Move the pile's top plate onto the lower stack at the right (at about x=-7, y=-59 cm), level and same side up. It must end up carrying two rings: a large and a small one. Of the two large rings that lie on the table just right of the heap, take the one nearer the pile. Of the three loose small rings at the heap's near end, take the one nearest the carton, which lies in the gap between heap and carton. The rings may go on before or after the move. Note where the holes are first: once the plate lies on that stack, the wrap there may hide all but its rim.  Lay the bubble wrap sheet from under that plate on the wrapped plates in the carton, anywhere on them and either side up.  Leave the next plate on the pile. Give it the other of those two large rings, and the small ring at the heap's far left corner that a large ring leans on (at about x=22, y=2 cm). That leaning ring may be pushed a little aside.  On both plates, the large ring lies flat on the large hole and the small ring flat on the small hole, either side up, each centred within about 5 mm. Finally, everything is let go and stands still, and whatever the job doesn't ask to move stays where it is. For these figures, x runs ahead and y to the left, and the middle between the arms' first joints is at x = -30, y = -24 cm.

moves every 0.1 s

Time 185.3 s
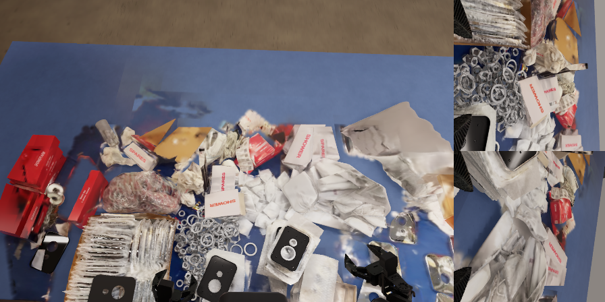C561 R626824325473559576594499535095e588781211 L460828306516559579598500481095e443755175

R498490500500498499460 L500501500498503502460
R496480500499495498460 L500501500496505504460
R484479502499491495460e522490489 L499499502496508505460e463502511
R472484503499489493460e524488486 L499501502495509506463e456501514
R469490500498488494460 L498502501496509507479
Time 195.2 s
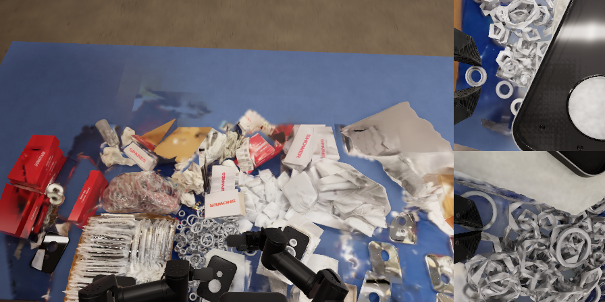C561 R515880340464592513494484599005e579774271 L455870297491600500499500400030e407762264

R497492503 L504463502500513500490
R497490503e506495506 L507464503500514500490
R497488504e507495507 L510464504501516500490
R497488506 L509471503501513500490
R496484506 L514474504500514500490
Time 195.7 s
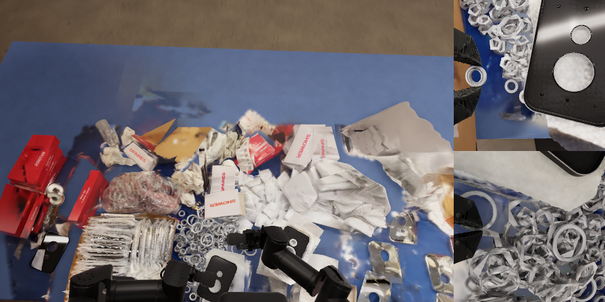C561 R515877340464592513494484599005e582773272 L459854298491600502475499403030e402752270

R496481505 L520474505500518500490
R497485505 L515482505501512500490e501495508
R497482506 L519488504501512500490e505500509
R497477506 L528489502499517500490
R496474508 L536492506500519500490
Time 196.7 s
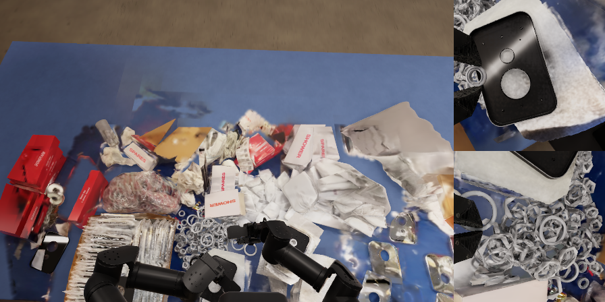C561 R515861343464592513494484599005e589770273 L487846302494600506433500426030e416752286

R498486505 L523503504500507501490
R498485505 L519505504500509500490
R498483504e505493507 L516506503500511500490e511504505
R497482505 L514506504500510501490
R498485505 L511505502500507500490
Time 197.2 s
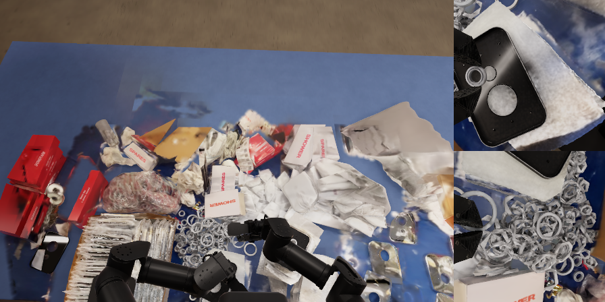C561 R515855344464592513494484599005e591769275 L496849303494600506421500438030e423754289

R498487503 L506505501500503500490
R498488501 L500505501
R498489501 L500505499
R498490502 L500505498
R498490502 L500505497
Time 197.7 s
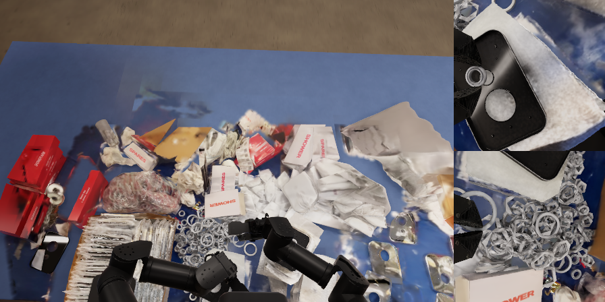C561 R516852344464592513494484599005e593768275 L497851304495600507421500439030e424754290

R497489502 L500505498
R498489502 L500505498
R498492502 L500504498
R497495502 L499502497
R497496501 L500501497
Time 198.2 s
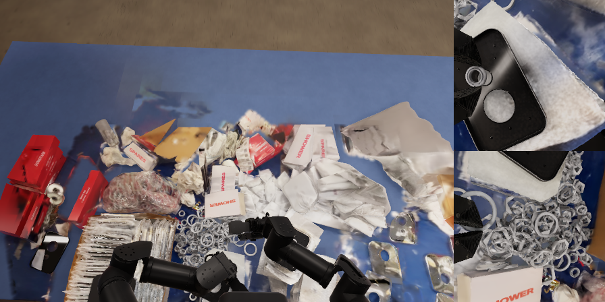C561 R516849344464592513494484598005e594767275 L497852304495600507421500439030e425755290

R497496501 L500501498
R496496501 L500501498
R497496502 L500501498
R497497501 L500501498
R498498501
R498499500
hold
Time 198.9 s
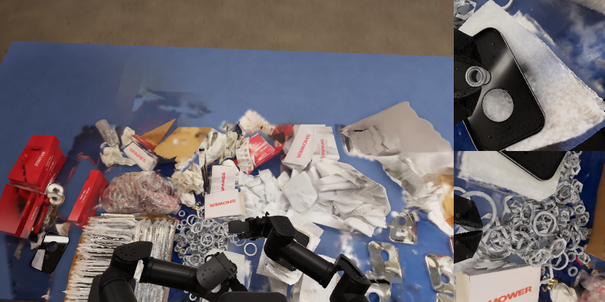C561 R516849344463592513494483598005e594767275 L497852303494600507420500440030e425755289

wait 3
L499502500
L499505499
L500505499
L500505499
L501504500
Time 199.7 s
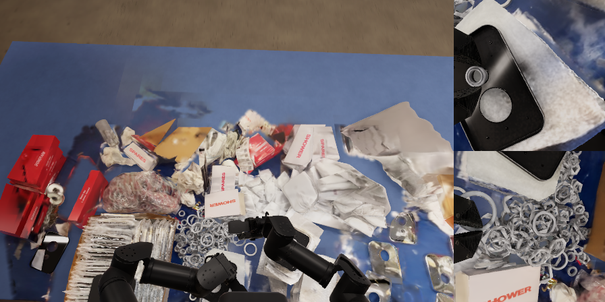C561 R515849344463592513494483598005e594767275 L496854303494600507421499439030e425756289

L500503500
hold
hold
hold
hold
L500500500500500500514
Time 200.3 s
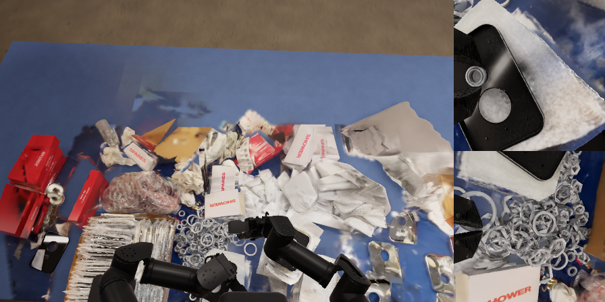C561 R515849344463592513494483598005e594767275 L497855303494600507420499439031e425756289

L500500500500500500512
L500500500500500500510
hold
hold
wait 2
L500496500
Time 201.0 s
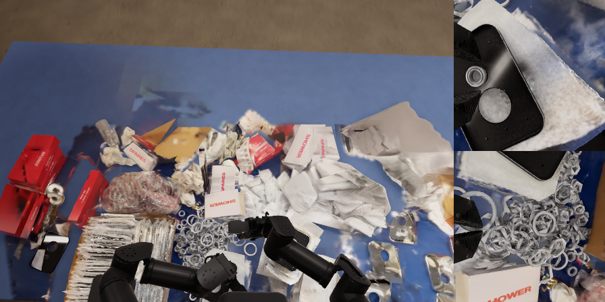C561 R515849344463592513494483598005e594767275 L497855303494600506420499439041e424756289

L499491500
L494485501501505500500
L488483503501509500500
R499494498499498499495 L475485502501511500500
R498488496499496499495 L467487502501512500500
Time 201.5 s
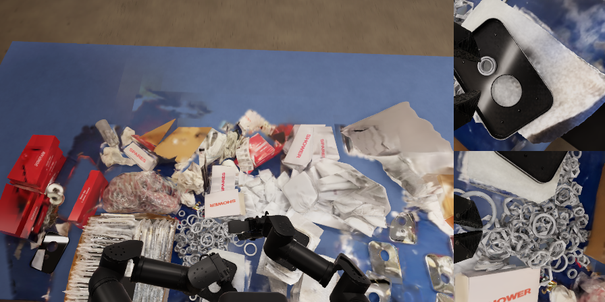C561 R515847344463592511492485599005e594767276 L490849302496600507413500451041e417749288

R497485496500496500495 L462489501501512501500
R493490486499494499495 L463490501501512500500
R488495475498492499495 L463492501501512500500
R483496470498490499495 L461492501501512501500
R483499469498490499495 L462492501501512500500
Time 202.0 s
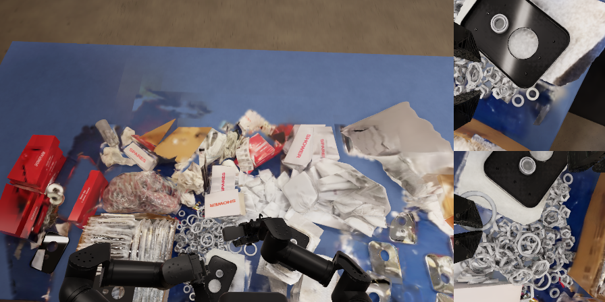C561 R509843334463593503479488597005e594766277 L472845301498600508404500473041e401737280

R482502469498491499495 L462492502501512500500e474480473
R482503468498491499495 L461492502501512501500e477482472
R481503468497490499495 L462493503501510500500
R481503468497490499495 L461492503501510500500
R481502469498490499496 L460493503501510501500
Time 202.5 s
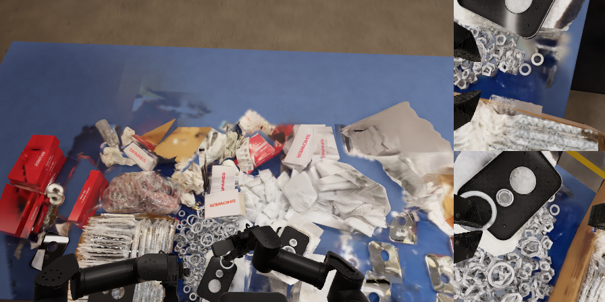C561 R500845318465593493464494593005e591767277 L454842300500600508400500495041e390728268

R489501480499494499495 L475495504501506501500
R488501480499494499495e492505497 L478495503501506501500
R486502474499493499496 L476495501501510500500
R481503466497491500496 L470495502501509500500
R488503478498494500496 L481496503501505500500
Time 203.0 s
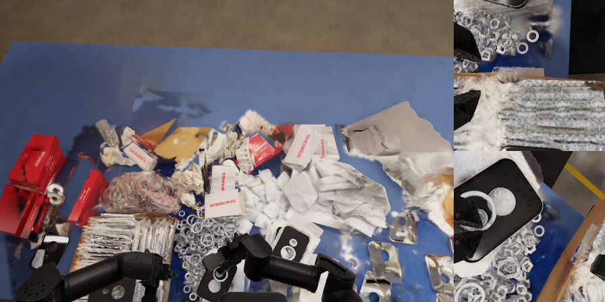C561 R492845307467593486453497588005e586768277 L442841300501600508400500510041e386723261

R491504484499496499496 L492497504
R492506484499495499496 L499498504
R490506482499494500496 L499498504
R493505487499496499496 L499498503
R495505489499497499496 L499499502
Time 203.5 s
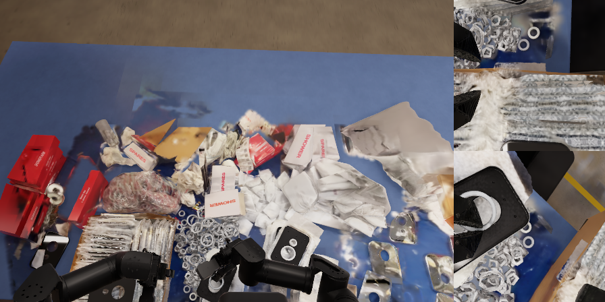C561 R488847300469593481446499584005e583769277 L441840301501600508401500510041e386723260

R495504491499497500496
R497503494
R499504497
R500506498
R500507498
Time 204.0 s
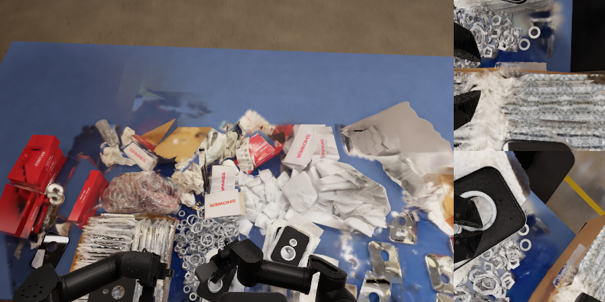C561 R487849298470593480445500583005e581770277 L441840301501600509401500510041e386723260

R500507498
R500507498
R500505498
R500503498
R499501498
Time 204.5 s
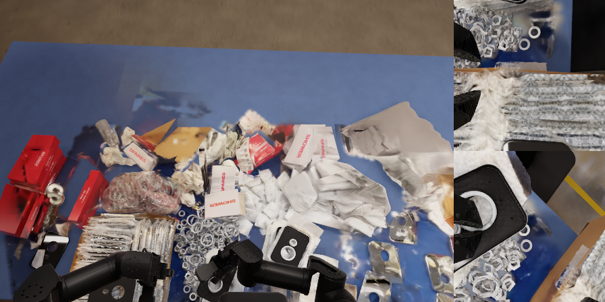C561 R487851298470593480444500583005e581770276 L441840301501600509401500510041e386723260

R499501498
R500501498
R500501498
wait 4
R500503500
R499505499
R499506498
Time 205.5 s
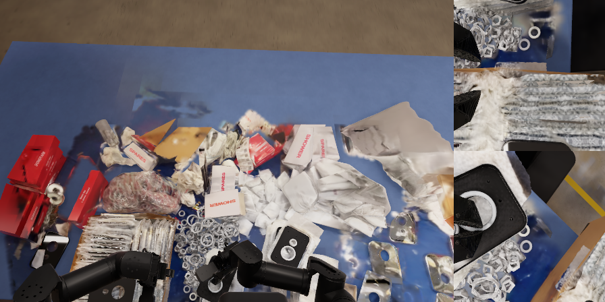C561 R487852298470593480445500583005e581770276 L441840301501600509401500510041e386723260

R498504498
R499504499
R499504500
R500503500
hold
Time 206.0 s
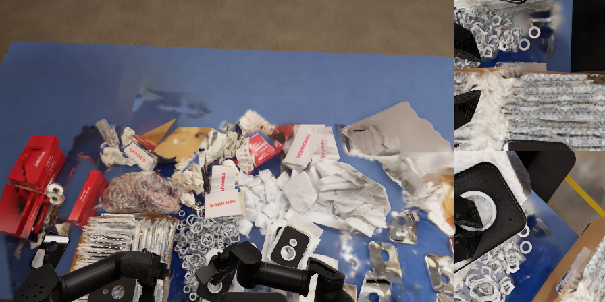C561 R487854297470593480444500583005e580771276 L441840301501600509401500510041e386723260

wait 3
R500501500500500500515
R500501500500500500515
R500500500500500500512
R499499500500500500505
hold
